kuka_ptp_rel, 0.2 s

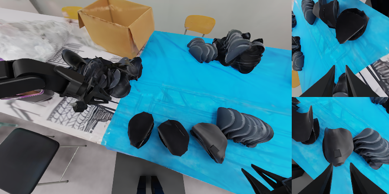R joints 19 82 104 -143 -37 -79 -31, 166 -316 176, 74 13 -66, 36 -91 22, 32. L joints 69 -66 -92 116 -22 -37 30, 412 186 204, -6 -69 -72, -44 66 -61, 20. Torso joints 42. Base. Camera 216 25 569, 50 0 -87, 0 -100 0

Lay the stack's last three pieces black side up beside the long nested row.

END
